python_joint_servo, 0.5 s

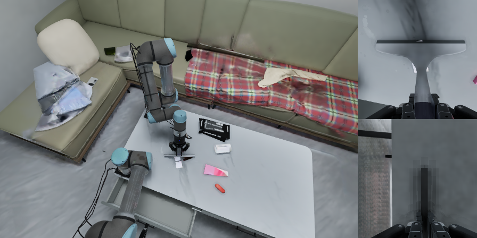R joints 14 -18 72 -56 -77 -89, 276 -573 57, 0 100 -3, 1 3 100, 11. L joints 34 -95 133 -154 -98 14, 348 -93 349, 14 -45 -88, 95 31 -1, 28. Camera 463 -425 1453, -16 46 -87, 94 33 0
right.servo_j([0.236, -0.311, 1.252, -0.973, -1.336, -1.559])
right.gripper.move(0.011)
left.servo_j([0.598, -1.666, 2.318, -2.690, -1.707, 0.252])
left.gripper.move(0.028)

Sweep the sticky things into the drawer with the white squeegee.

right.gripper.move(0.000)
left.servo_j([0.580, -1.578, 2.232, -2.689, -1.719, 0.277])
left.gripper.move(0.000)
